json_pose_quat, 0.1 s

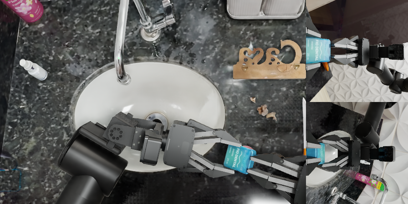R 221 -71 115, 31 91 -28, 93 -24 27, 17. L 239 -22 96, -20 -97 -15, -94 23 -26, 45. Camera 174 -5 859, 21 17 -96, 4 -99 -16
{"right": {"position": [0.221, -0.071, 0.115], "rotation": [0.275, -0.580, -0.553, -0.531], "gripper": 0.017}, "left": {"position": [0.239, -0.022, 0.096], "rotation": [0.446, 0.395, -0.647, 0.476], "gripper": 0.045}}

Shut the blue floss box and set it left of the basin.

{"right": {"position": [0.222, -0.067, 0.115], "rotation": [0.277, -0.581, -0.550, -0.533], "gripper": 0.016}, "left": {"position": [0.238, -0.023, 0.097], "rotation": [0.448, 0.393, -0.646, 0.477], "gripper": 0.034}}
